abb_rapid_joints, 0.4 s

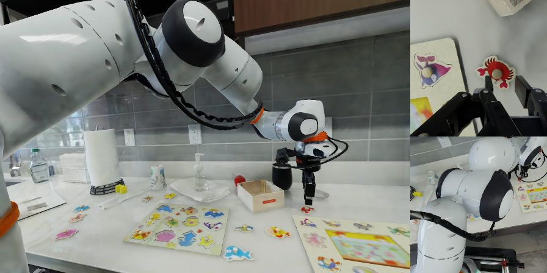R joints -17 53 -18 -76 19 127 50, 649 -361 41, 1 1 -100, 100 2 1, 29. Camera -8 -313 352, 88 46 -11, 46 -89 -7
MoveAbsJ [-16.5,53.1,-17.7,-75.8,18.7,126.8,49.8], vmax, fine, tool0;
g_MoveTo 29.0;

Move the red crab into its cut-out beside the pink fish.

MoveAbsJ [-15.9,54.4,-17.9,-76.1,18.3,127.6,50.2], vmax, fine, tool0;
g_MoveTo 29.5;
